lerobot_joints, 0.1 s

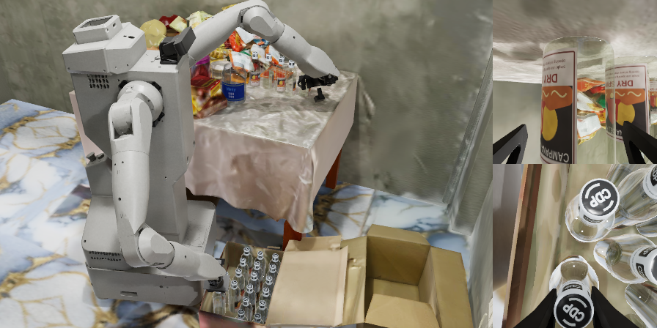R joints -17 -52 80 82 -4 -8 25, 269 -224 167, -1 41 -91, 100 0 -1, 29. L joints -55 175 -13 -75 49 40 79, 592 526 800, -46 73 -50, -85 -53 -1, 79. Camera 525 -1473 1678, -9 82 -56, 99 11 0
{"right_j1.pos": -17.0, "right_j2.pos": -52.2, "right_j3.pos": 79.9, "right_j4.pos": 82.0, "right_j5.pos": -4.3, "right_j6.pos": -8.0, "right_j7.pos": 24.9, "right_grip.pos": 32, "left_j1.pos": -54.7, "left_j2.pos": 175.0, "left_j3.pos": -13.2, "left_j4.pos": -74.8, "left_j5.pos": 48.7, "left_j6.pos": 40.1, "left_j7.pos": 78.8, "left_grip.pos": 88}

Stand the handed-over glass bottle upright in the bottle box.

{"right_j1.pos": -16.9, "right_j2.pos": -51.9, "right_j3.pos": 80.1, "right_j4.pos": 81.4, "right_j5.pos": -4.2, "right_j6.pos": -7.6, "right_j7.pos": 24.7, "right_grip.pos": 49, "left_j1.pos": -54.8, "left_j2.pos": 174.9, "left_j3.pos": -12.9, "left_j4.pos": -75.1, "left_j5.pos": 48.6, "left_j6.pos": 39.7, "left_j7.pos": 78.5, "left_grip.pos": 43}
